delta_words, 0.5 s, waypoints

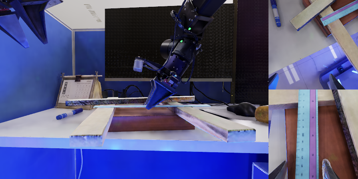R 43 59 417, -57 82 -1, 1 2 100, 47. L -213 -90 326, 24 87 43, 88 0 -48, 68. Camera 125, 0 5 100, 100 0 0

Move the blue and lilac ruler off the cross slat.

R right 1 down 4 away 1 cw 1 tipright 1 close 47 L down 1 tipaway 0 open 1
